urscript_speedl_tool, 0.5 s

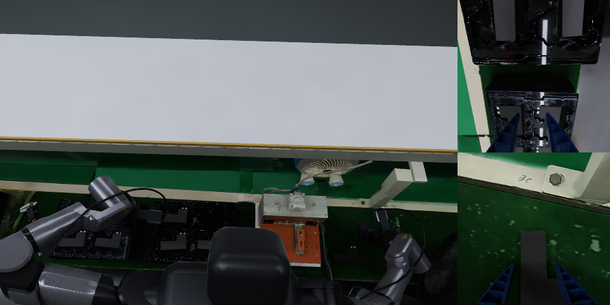R 590 1339 273, -9 88 46, 98 0 19, 47. L -320 1134 255, 0 100 0, -2 0 -100, 29. Camera 1363, 1 91 42, 100 -1 0

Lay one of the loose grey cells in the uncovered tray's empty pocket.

speedl(in_tool([-0.006, 0.000, 0.011, 0.00, 0.00, 0.00]), a=5) # right
rq_move(138) # right
speedl(in_tool([0.000, 0.000, 0.000, 0.00, 0.00, 0.00]), a=5) # left
rq_move(182) # left
